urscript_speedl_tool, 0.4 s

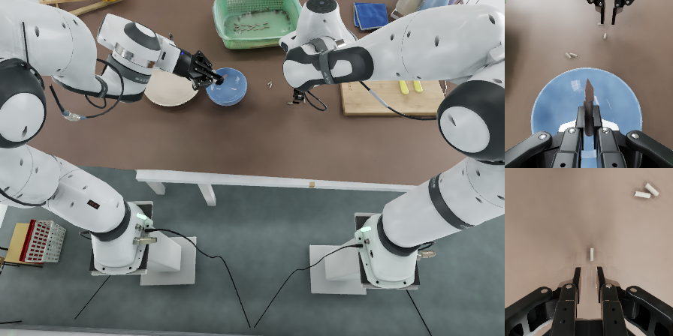R 141 883 589, -5 100 -5, 15 6 99, 21. L -105 835 622, 76 65 3, 4 0 -100, 11. Camera 923, 0 93 37, 100 0 0

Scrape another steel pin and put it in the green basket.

speedl(in_tool([0.000, -0.001, 0.026, -0.05, -0.04, -0.01]), a=5) # right
rq_move(197) # right
speedl(in_tool([0.000, 0.000, 0.000, 0.00, 0.00, 0.00]), a=5) # left
rq_move(255) # left
